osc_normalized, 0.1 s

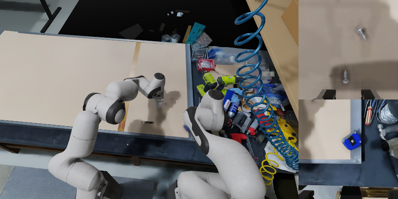R 330 -301 264, -1 2 -100, 0 -100 -2, 78. L 609 -53 37, -1 1 -100, -98 -20 0, 28. Camera -127 -40 1154, 55 3 -83, 9 -100 2

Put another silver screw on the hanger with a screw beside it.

[0.000, 0.000, 0.000, 0.000, 0.000, 0.000, -1.00, 0.001, -0.001, -0.017, 0.000, 0.000, 0.000, 0.28]
